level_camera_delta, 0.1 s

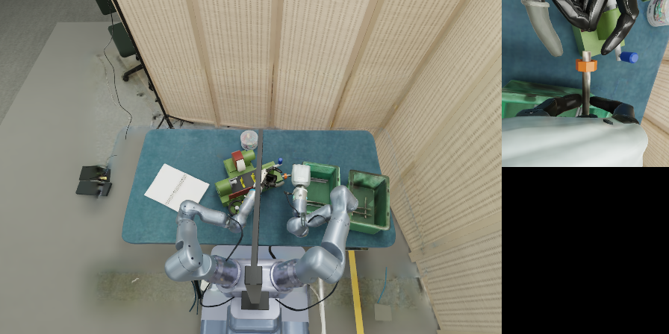R 189 1175 598, -4 94 34, -12 -34 93, 9, tips 1 107 99, -20 120 129, -26 79 87, -42 75 79, -59 69 78. L 121 1172 586, 99 0 12, -12 0 99, 46, tips 4 86 124, 21 127 146, 30 69 105, 44 68 91, 58 62 77. Camera 1407, -2 88 48, 100 2 0

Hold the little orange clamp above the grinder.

R500500500500500500491t500500500 L508501501500500500498t500501499i500500500m500500500l500500500
